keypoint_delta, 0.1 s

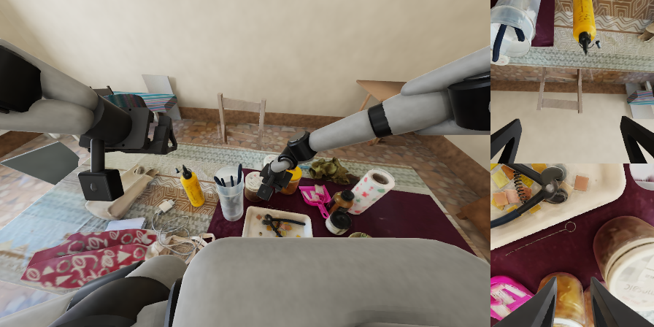R 110 506 352, 1 100 3, -85 -1 53, 29. L -194 206 252, 5 84 55, -100 3 6, 89. Base. Camera 649, 0 72 69, 100 0 0

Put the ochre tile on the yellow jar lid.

R484516479503501494499501504 L500500500504500500496500500 B500500500
